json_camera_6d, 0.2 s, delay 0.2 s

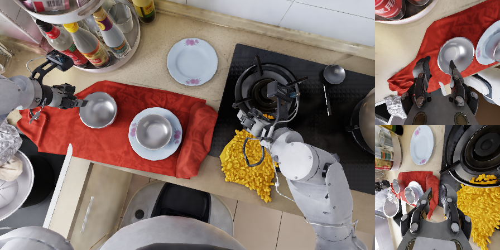R 162 -30 691, -35 -46 82, 84 23 49, 24. L -338 -79 743, 33 -2 95, 86 43 -28, 43. Camera 807, 0 -16 -99
{"right": {"position": [0.162, -0.030, 0.691], "rotation": [0.408, -0.859, -0.308, 0.843, 0.225, 0.488], "gripper": 0.024}, "left": {"position": [-0.338, -0.079, 0.743], "rotation": [0.404, -0.901, -0.161, 0.855, 0.434, -0.284], "gripper": 0.043}}

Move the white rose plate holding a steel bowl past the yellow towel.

{"right": {"position": [0.140, -0.015, 0.700], "rotation": [0.427, -0.869, -0.251, 0.813, 0.247, 0.528], "gripper": 0.023}, "left": {"position": [-0.338, -0.079, 0.744], "rotation": [0.404, -0.901, -0.161, 0.855, 0.434, -0.284], "gripper": 0.042}}
